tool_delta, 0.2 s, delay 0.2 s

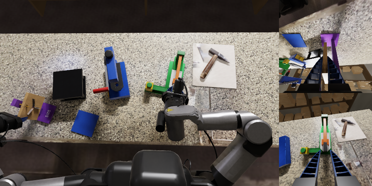R 144 900 282, 15 69 71, 98 1 -21, 32. L -617 897 147, 14 93 34, -96 4 28, 14. Camera 1083, -4 96 28, 100 4 0

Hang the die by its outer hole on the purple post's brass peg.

R500500500500500500501 L500506499496502501486
